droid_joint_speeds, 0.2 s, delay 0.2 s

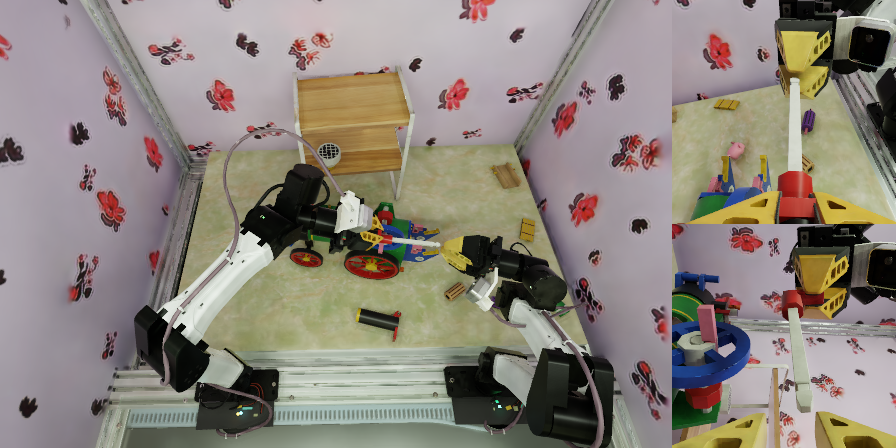R joints -11 62 20 89 -83 -50, 214 -177 301, 27 96 9, -13 -5 99, 19. L joints -38 83 82 -31 54 38, 230 -30 337, -7 -94 -32, -98 13 -17, 14. Camera -129 44 961, 53 1 -85, -1 -100 -2

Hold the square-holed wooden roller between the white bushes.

[-0.04, -0.04, 0.05, -0.20, 0.09, 0.35, 0.79, 0.20, -0.51, -0.33, -0.36, -0.11, -0.01, 1.00]
